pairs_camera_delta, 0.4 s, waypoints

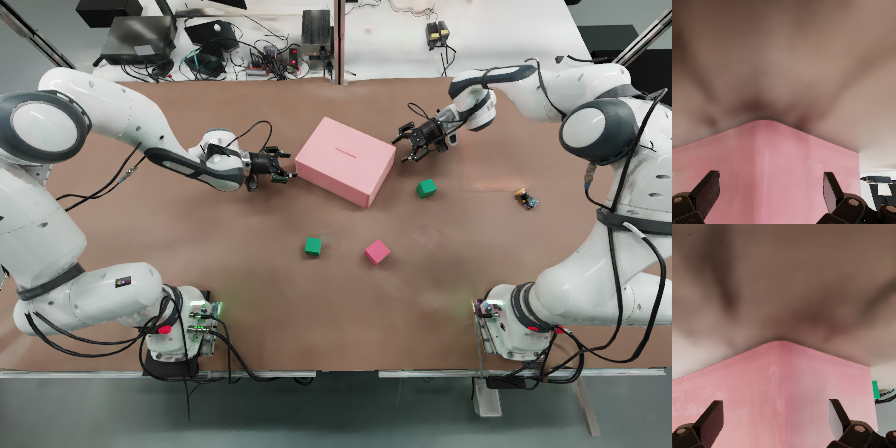R 231 -275 1028, -82 45 36, 33 88 -35, 85. L -161 -225 1020, 80 -10 59, -35 -88 33, 85. Camera 935, -1 -35 -94

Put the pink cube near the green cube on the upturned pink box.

R: position x=+12 y=+38 z=-100 rotation rx=+6.8 ry=+2.4 rz=-25.8 grip=+1 | L: position x=-140 y=-23 z=-40 rotation rx=+0.6 ry=+5.9 rz=+16.8 grip=+1
